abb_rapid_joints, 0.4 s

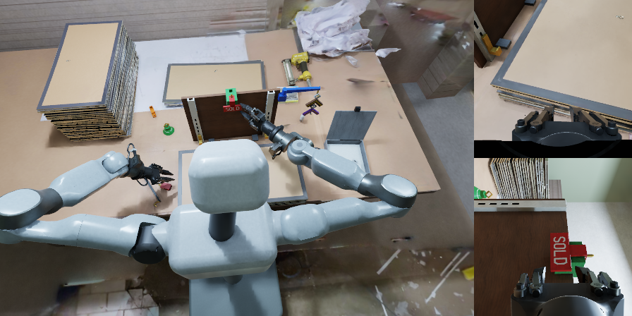R joints 38 7 -87 125 -10 -3 15, 527 -112 307, 75 67 2, -2 0 100, 50. L joints 79 27 -21 -119 -63 5 36, 344 226 87, 15 -60 -79, -97 -25 0, 27. Camera -193 -37 1215, 47 -3 -88, -9 -100 -1
T_ROB_R: MoveAbsJ [38.2,7.0,-87.2,124.7,-9.8,-2.6,14.8], vmax, fine, tool0;
T_ROB_R: g_MoveTo 50.4;
T_ROB_L: MoveAbsJ [78.6,26.7,-21.5,-118.9,-62.5,4.7,35.8], vmax, fine, tool0;
T_ROB_L: g_MoveTo 27.0;

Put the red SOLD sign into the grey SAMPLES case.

T_ROB_R: MoveAbsJ [38.2,8.2,-87.2,124.2,-9.3,-3.1,14.9], vmax, fine, tool0;
T_ROB_R: g_MoveTo 50.1;
T_ROB_L: g_MoveTo 26.8;
